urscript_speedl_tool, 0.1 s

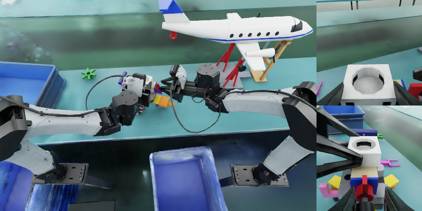R 14 542 402, -92 23 33, 33 -4 94, 31. L -62 529 404, 29 18 94, 95 -2 -30, 48. Camera 714, -1 87 49, 100 1 0

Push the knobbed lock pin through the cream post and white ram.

speedl(in_tool([0.034, 0.004, -0.016, 0.00, 0.82, -0.12]), a=5) # right
rq_move(171) # right
speedl(in_tool([0.000, 0.000, 0.000, 0.00, 0.00, 0.00]), a=5) # left
rq_move(136) # left
